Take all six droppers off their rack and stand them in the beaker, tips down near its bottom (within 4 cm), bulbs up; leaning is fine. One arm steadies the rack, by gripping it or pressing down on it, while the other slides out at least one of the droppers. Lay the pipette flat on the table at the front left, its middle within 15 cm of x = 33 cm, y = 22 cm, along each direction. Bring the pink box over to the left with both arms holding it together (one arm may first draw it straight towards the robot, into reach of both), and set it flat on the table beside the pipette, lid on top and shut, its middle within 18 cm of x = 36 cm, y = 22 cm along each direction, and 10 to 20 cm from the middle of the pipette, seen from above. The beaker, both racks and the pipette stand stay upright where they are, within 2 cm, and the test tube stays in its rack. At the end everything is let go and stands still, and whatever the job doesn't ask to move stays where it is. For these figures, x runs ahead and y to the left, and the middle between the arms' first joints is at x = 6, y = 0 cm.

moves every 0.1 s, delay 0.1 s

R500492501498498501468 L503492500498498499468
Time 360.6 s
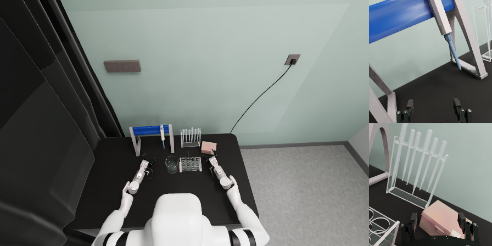C548 R541782425464506593587467536071e591760290 L432788421526512596591531472071e397760281

R501484503495496501468 L506483500496497498468
R504466507492493502478 L512463500494494496478
R503454510490491503495 L515450500491491495494
R500449520490490503481 L529440503490490494500
R495453527489489504481 L539439507489489493500
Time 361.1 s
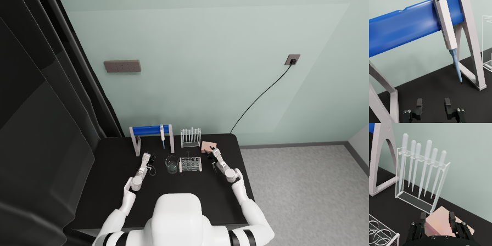C548 R540770428452518586583478551038e596754295 L436775421515524596595522479040e400761283

R491463537490490504487 L553451514490489492472
R486472544491491503500 L563465519490490492472
R480480546490492503500 L571482521489491492481
R480482546491492503500 L571487522490491492495
R485487536493494502500 L571496525490492493500
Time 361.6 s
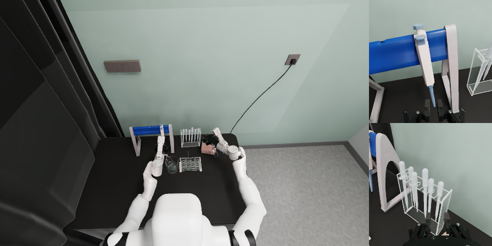C548 R534758444438530573575493566022e591745317 L459760428500541591599510495013e427765302

R490490527496496501500 L569501527490492493500e552464545
R495494514 L556511531491493495500e520457550
R498497505 L541516536494495499500
L524515529497496501500
L513509520499498502500
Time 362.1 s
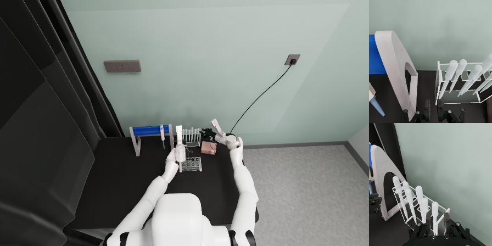C548 R530754455433533566570499571022e581735331 L490766443494557582600498509012e449747324

L505503510
L501499504
hold
hold
hold
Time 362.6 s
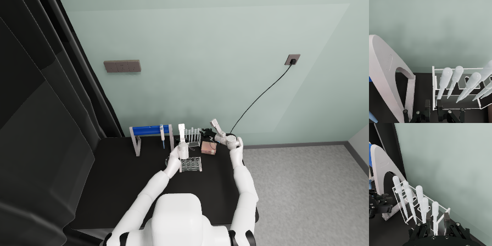C548 R530754455433533566570499572022e581735332 L492767447492557582600499510012e449740330

hold
R495503505 L501504505
R490506509 L500509510
R486506511500501500500 L498511513
R487506511 L497511514
R492503507500500500485 L497505509500500501488
R498501502500500500485 L497500504500500502488
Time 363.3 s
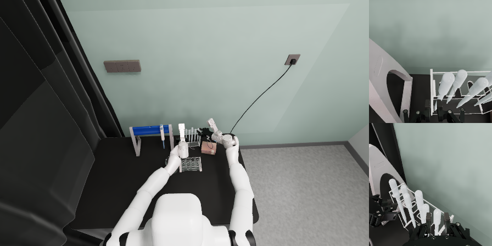C548 R524757459433533566570499571020e576734335 L492772452493557582600498510009e449735333

R501499501500500500490 L500499501500500501494
hold
hold
hold
hold
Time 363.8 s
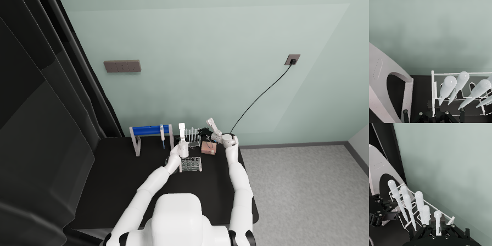C548 R524757459433534566570500571006e575733335 L492772452493557582600499509004e449733334

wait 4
R501499494
R501498488
R503499481
R504500477
R504499476 Le494496503
R504498476 Le493495504
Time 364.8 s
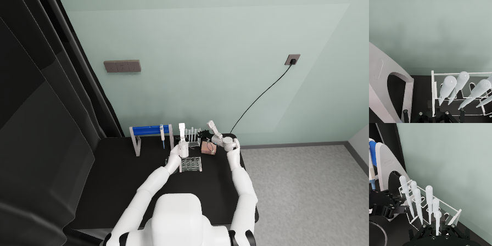C548 R524756451433534566570499571006e582738329 L492772452493558581600499510004e449733334

R503491480 L497499501
R503486484 L497500501
R503481488 L498500500500500500514
R503481489 L499500500500500500508
R502481489 L499496493500500500505
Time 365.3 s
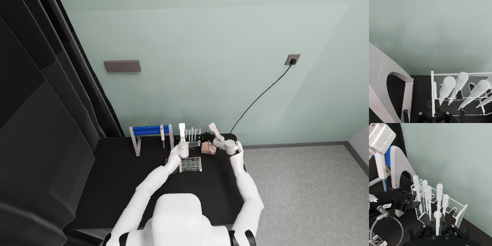C548 R525750443433534566570500571006e588741323 L492771452493557582600500509008e446732335

R500481489 L500492487e483504501
R496483488 L496487478502502499518e468511498
R493485487499501500500 L488479475504504501518
R482489484498501499500 L473477470507509500513
R472491481498500498500 L461474468511512499500
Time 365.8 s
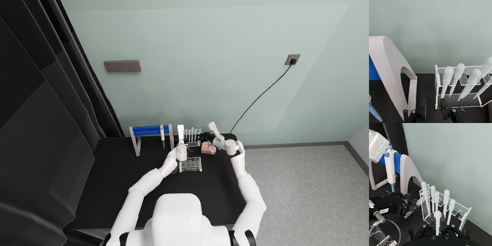C548 R523742437434535566571500571006e590742321 L490764443496554584600499505027e433736333

R456493474498499497500 L446477470512512499517
R447495471497499496500 L445479471511513500517
R439496468496498496500 L438484478510511500511
R439496468496498496500 L435488483509510499500
R439495468496499497500 L436493488507509499500
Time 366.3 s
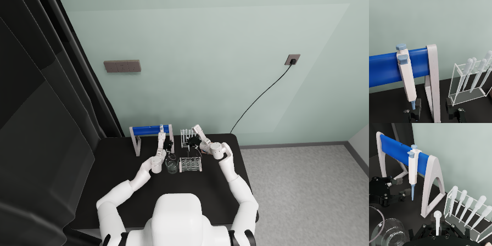C548 R503740426437543565571499570006e583746322 L468752431515537592599498484044e398740319

R439495468496499497500 L439495491506507500500
R443496469497498497500e467502511 L455498494504504500500e471489468
R448496472497498497500e484488516 L469499495503503500500e483494478
R465497482498499497500 L487501496
R477497488 L493502499
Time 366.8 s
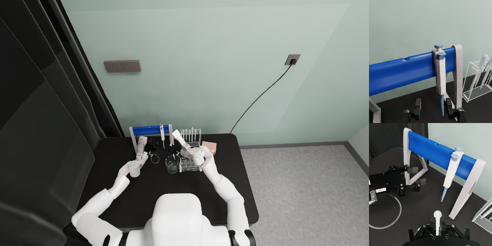C548 R474739410439552561571500571006e566748328 L444749426528527592596499472044e378732301

R490499494
R496500497e502496503
Re504495503
R502500501
hold
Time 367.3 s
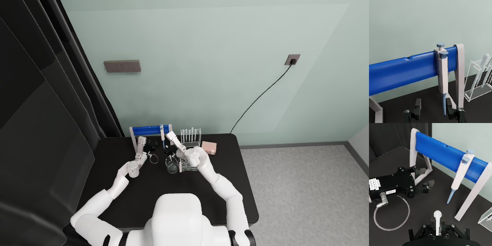C548 R469738407439552560570499571006e564746330 L443749426528527592596499472044e377732300

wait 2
R501508500499500498500
R500514501498500497500
R499529501497500496500
R498539501496500496500e512493502
R498548500494500494500e514491503
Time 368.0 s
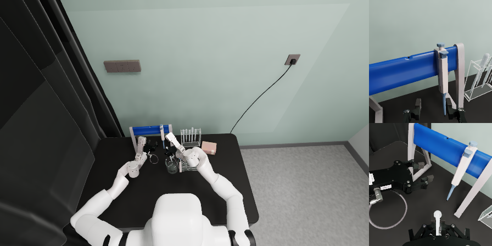C548 R469745408441556558570499571006e565746330 L443750426528527592596499472044e377732300

R502549503495501493500
R499541501496500495500
R499536500497500497500
R499529500e507495501
R499526499e509494502
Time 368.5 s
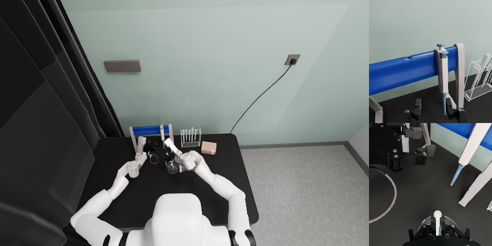C548 R468764409446564555570498571006e567744331 L443750426528527592596499472044e377732300

R502517501500500498517
R501510500500500499517
R500503500500500500513
R500502500
R500502499
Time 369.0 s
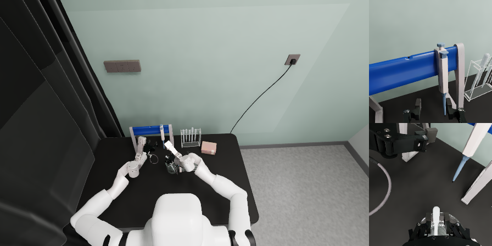C548 R468771409447564555570498571023e570743331 L443750426528527592596499472044e377732300

hold
hold
R501492499501500502500
R502484498502500503500
R506464499505500506500
R508450499507500508500
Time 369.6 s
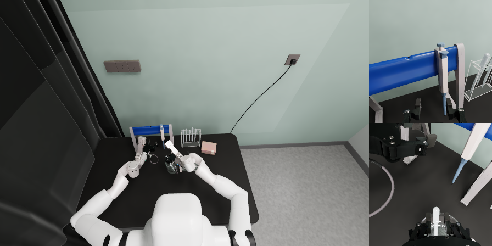C548 R468767408445562556570499571023e572742331 L443750426528527592596499472044e377732300

R522445507508501509500e529487497
R534448512508500509500e537482494
R551465524508501506500
R559482529506501505500
R564494533503502503500
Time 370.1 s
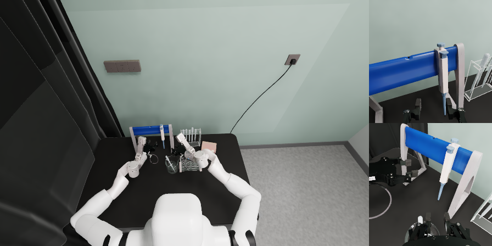C548 R483745413436546562569500572023e586736327 L443750426528527592596499472044e377732301

R565495534503502502500
R564494534504501502500 L504501503499497500500
R564495534504501503500 L508503507499494500500
R558503540503502503500 L521505514498490500500
R552511546503502502500 L527508518497486500500
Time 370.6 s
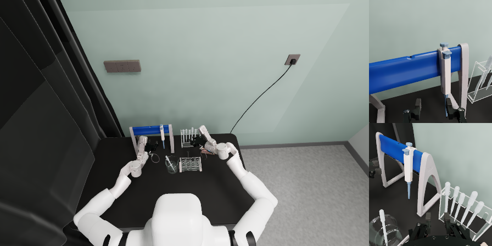C548 R513743430433538564569500572023e599729322 L443751429520529594598500479044e381735304

R532522547502501502500 L535508520497486499500
R514528547501501502500 L534508520497485500500
R502524534 L527506516497489500500
R501516523501501501500 L522503511498493499500
R500506511 L509501506499496500500
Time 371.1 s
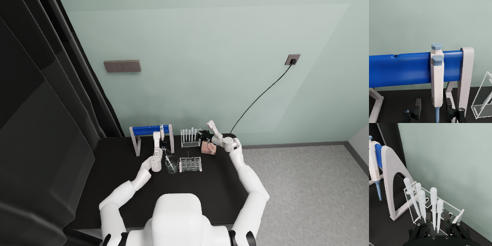C548 R524753451433534566570500571023e591728329 L455755438496534594600500504044e401743318

R499503503 L507500502
L502499500
L503499500
L503499500
L503499500
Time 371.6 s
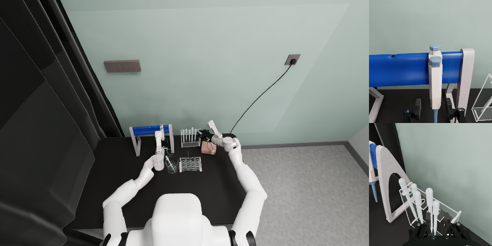C548 R524754452433533567571500571023e589728331 L456756439494534594600500506044e404743320

L503499500
L503498499
L503499499
L502499500
hold
hold
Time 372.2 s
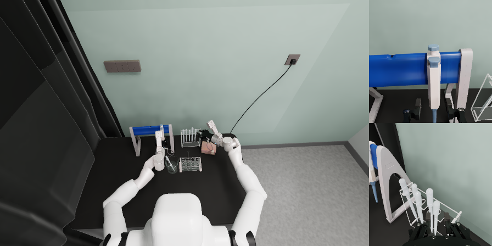C548 R524754452433533567571500571023e588728331 L457755439494534594600500506044e405743321

hold
R495503506 L502502506
R490505511 L502505512
R486507513 L500506517
R487507513 L499507519
R492504508499500500484 L499506518
R497501503499500500484 L500505515
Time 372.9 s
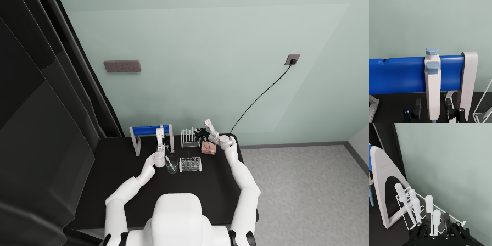C548 R519757457433533567571500571021e582728335 L457758446495534594600500506044e407742323

R501500501500500500489 L500502509500500500469
L500500503500500500469
L500499500500500500479
L500500500500500499489
L500499500501500499489
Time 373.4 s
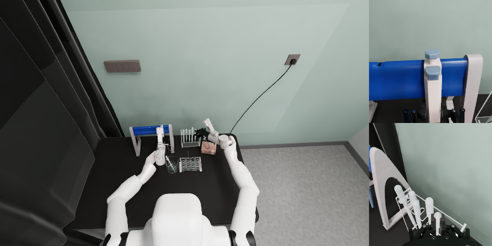C548 R519756458433533567570500571006e580727336 L457759449495534594600500506025e409741325

L500499500501500500489
hold
hold
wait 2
R501500491 L499495500
R502498483 L499489500
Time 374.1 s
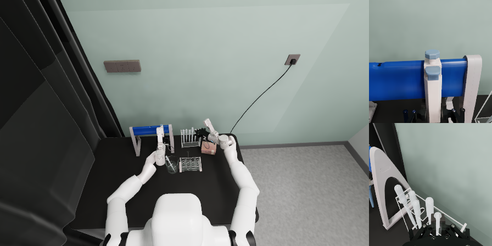C548 R519756458433533567570500571006e580727336 L457759449495534594600499506025e409741325

R501494473 L498487491
R499491468 L497488481
R486478465 L494493472499500499490
R476467465 L490495468
R463459461501499500500 L474492470498501498490
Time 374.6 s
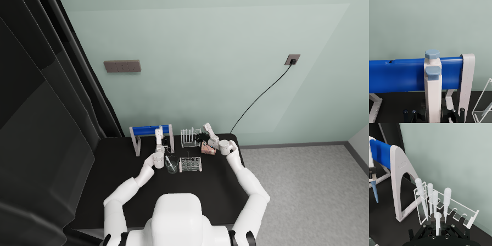C548 R518754445434534567571500570006e592731327 L456755442495534594600499506025e405742322

R460462458500499499500 L461490474496502498490
R451472456500498498500 L449488472494502497490
R448482457500499496500 L449489467492504495490
R442491455498498496500 L454495460489505493490
R441492455498498496500 L460499455486506492490e461480456
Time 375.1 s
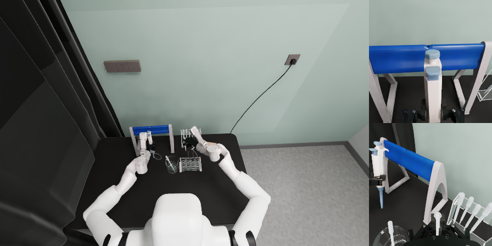C548 R495740423437539567572497570006e592733325 L437751424504546589600492500025e384737306

R445493459499498496500e466519511 L470502458486506492490e469480461
R448493461499498497500e463517511 L475503464488504493490
R462495471499499498500 L483503475492503496490
R473496480 L487502484495502498490
R487498490 L494500492497501499490
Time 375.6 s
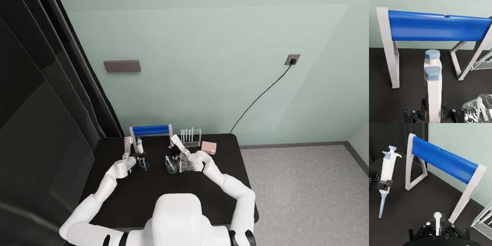C548 R473738406439545565571494570006e579739330 L426753406518562576598479494025e371728290

R494499495e499497503 L497499498
Re502495502
L500498501
hold
hold
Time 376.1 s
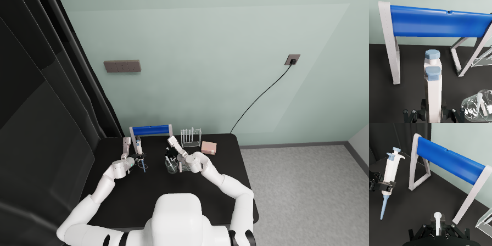C548 R470738404439545565570494571006e577739331 L425753404519563575597478494025e370726289

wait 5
R500507499499500499500 L499504496498501498490
R499513499 L499507492496502497490
R498529498498500497500 L495516484491504496490
R497541496498500495500e503502497 L495521478487505493490
R496549495497499494500e503503497 L491528471483506491490
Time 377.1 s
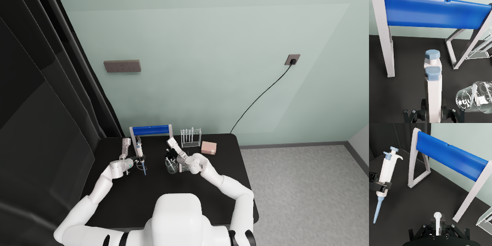C548 R470744404440547565570493571006e577740330 L426757400527568568595471491025e369724286

R497549496498500494500 L490533465481508490490
R497543496498500496500 L488537462479509489490
R495537494498499498500 L489538461478509488490
R496529496 L489539461477508488490
R497526496 L490539461477508489490
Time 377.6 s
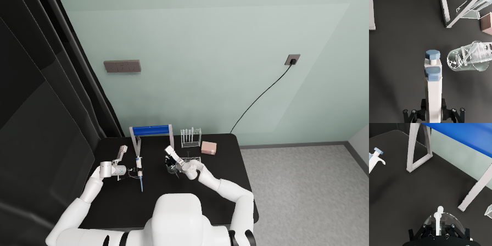C548 R468764402443552563569490571006e578743328 L423773381552578535585448490025e366719283

R498518497499500499517 L493536464479508489490e498483514
R499512498499500499517 L493532467480508489490
R499505499500500500513 L489529472484506492490
R499503499 L488529474486505494490e502485521
R500494498499500501500 L492525484491503497490
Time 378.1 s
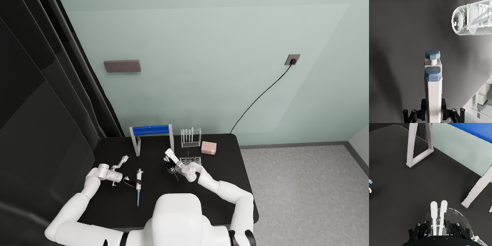C548 R468770402443553563569490571023e578744327 L422789364569572502572431498025e366714289

R501485498499500502500 L498519493496502499490
R506465499499500504500 L500519496
R509451500498501506500 L500521495
R521445511500501507500 L500520495
R532449519501501507500 L500518495e502499507
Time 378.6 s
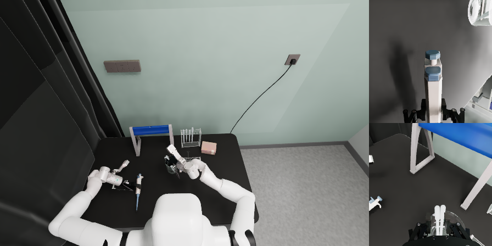C548 R470756401440551561570497572023e581742327 L420798361570571497571430500025e368715294

R547468532502501505500 L500511497499500499514e501496507
R552483539504501504500 L499504498499500500511
R558495544503502503500 L499501500500500500508
R557496543503502503500 L500501498
R557496544503502502500 L496495499
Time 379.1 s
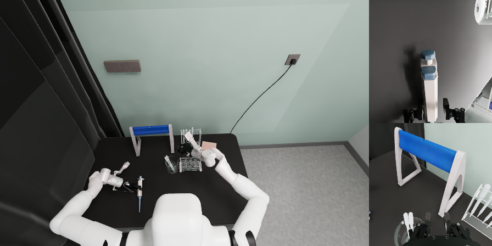C548 R492744417435543563569500572023e593733325 L420802361571571496571429501035e368714295

R556496543503501502500 L491490499
R550503548503501503500 L485483500e496486497
R546510552503502503500 L482479500e496484496
R528520551 L484473500
R513524549501501501500 L488470500
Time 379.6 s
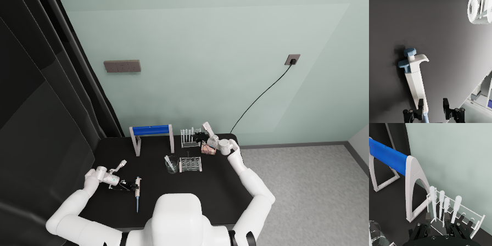C548 R516745441433535566570500571023e596728326 L415794361571570496570429501035e367709294

R501520535 L494462499
R501515524500501501500 L497455499
R499507511e487504507 L496463499
R499504503 L495474500
L498487499
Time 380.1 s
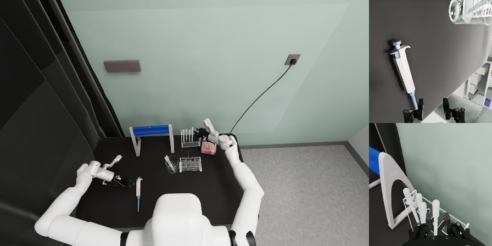C548 R518752454434533567571499571023e586727333 L413777360571570496570429501035e365698291

R499502499 L500496499
R499502499 L500501498
R499502499 L500502498
L500501498
L500501498
L500501498
L500502498
L500502498
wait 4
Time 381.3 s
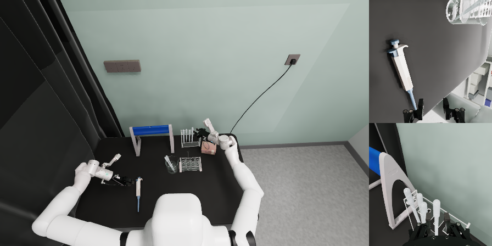C548 R518752454433533567571500571023e585728333 L413774360571571496571429501035e365695291

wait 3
R495502505
R490505510
R487505513
R488506513
R494503508501500500484
R498500503501500500484
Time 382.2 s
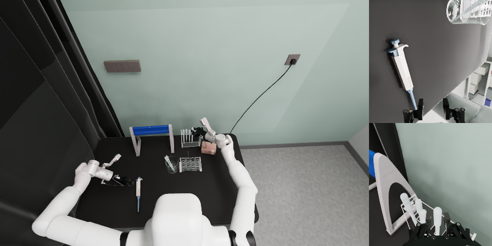C548 R513755458433533567571500571021e578727337 L413774360571571496571429501035e365695291

R501499501500500499489
hold
hold
hold
hold
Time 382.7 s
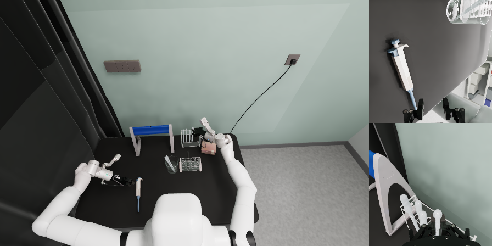C548 R513755459433533567571500571007e578727337 L413774360571571496571429501035e365695291

R501499493
R502498486
R503497477
R502495471
R495482471
R488470473
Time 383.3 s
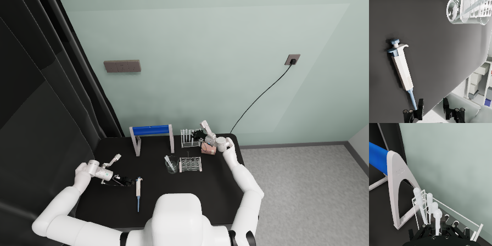C548 R513753451434534567571499571007e586730332 L413774360571571496571429501035e365695291

R480455473
R477451471
R471454467501499500500
R466459465500499498500
R458473462499499496500
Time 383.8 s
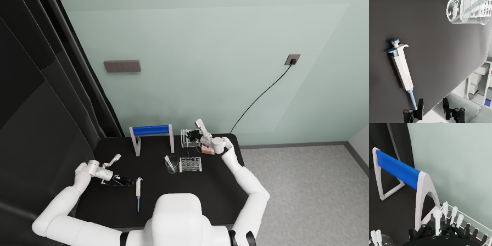C548 R502734434434536566571500570007e591729329 L413774360571571496571429501035e365695291

R451480461499499496500e478510510
R447490460497499495500e470513512
R447494460496499495500
R451495464497498496500
R456495467498498497500
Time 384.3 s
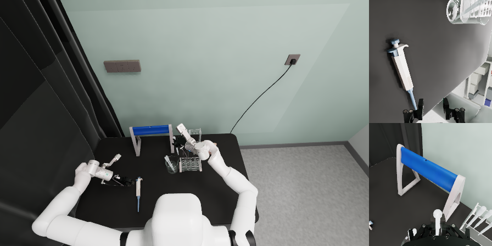C548 R479728416439546564571496570007e580732334 L413774360571571496571429501035e365695291

R469497477498499498500e482495510
R478497483499499499500e493488509
R493498495
R497498498
hold
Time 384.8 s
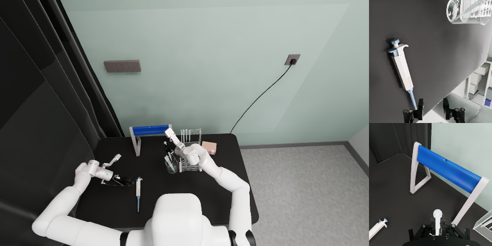C548 R468727407440549563570495571007e572732337 L413774360571571496571429501035e365695291

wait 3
R499507500499500499500
R498514500
R496529499498500497500e507494500
R496541498497500495500e507494501
R498548500497500493500
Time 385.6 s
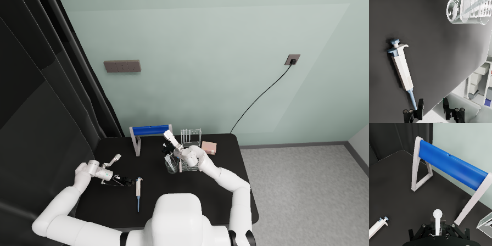C548 R466734406441552562570495572007e572731337 L413774360571571496571429501035e365695291

R496549500496500493500
R495544498497500495500
R495536497498500497500e500502499
R497530498e502500499
R499526500
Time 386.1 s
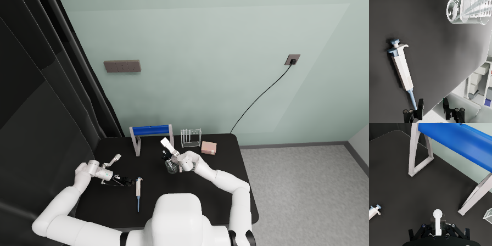C548 R464754406445559559569492572007e572733337 L413774360571571496571429501035e365695291

R500517501500500500516
R501512499499500500516
R502506500499500500512
R502504500
R501503500
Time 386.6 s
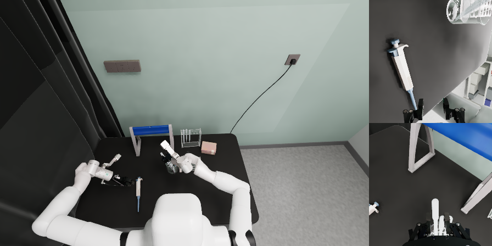C548 R463760406445559559569492572022e572733336 L413774360571571496571429501035e365695291

R501502500
R501502500
R501502500
R501502500
hold
R503493500501501502500
R505484499501501504500
R514469502502501509500
R523458506504501512500
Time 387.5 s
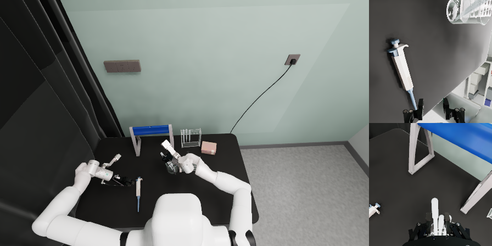C548 R464758405444558560570494571022e574734336 L413774360571571496571429501035e365695291

R541467518504501510500
R552480527504500507500
R560490536504501504500
R560492537504502503500
R560493538504502503500
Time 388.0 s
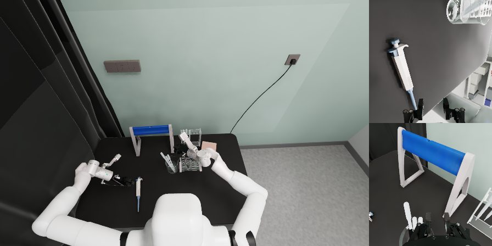C548 R486745416435544562569500572023e592729329 L413774360571571496571429501035e365695291

R560494538504501503500
R554502544504502503500
R547510549504502503500
R528522547502501502500
R513527546501501502500
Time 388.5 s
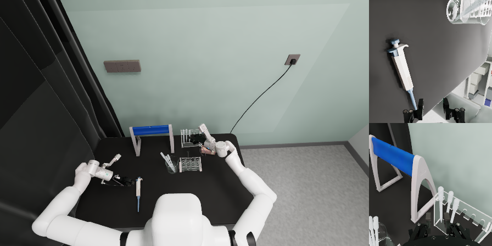C548 R510745435433536565570500571023e598725325 L413774360571571496571429501035e365695291

R501522533e472509518
R501515523e478507512
R499504511
R499500504
R498497501
